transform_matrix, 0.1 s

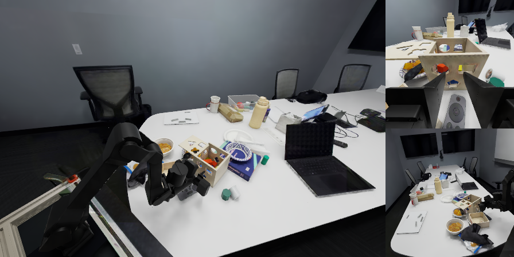R 437 -150 112, 94 -11 -31, -12 -99 -1, 35. Camera 88 -341 643, 67 46 -59, 59 -81 3
matrix: 0.309 -0.116 0.944 0.437 -0.041 -0.993 -0.108 -0.150 0.950 -0.005 -0.312 0.112; gripper: 0.035

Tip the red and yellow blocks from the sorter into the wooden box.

matrix: 0.311 -0.108 0.944 0.444 -0.039 -0.994 -0.101 -0.151 0.950 -0.005 -0.313 0.109; gripper: 0.040
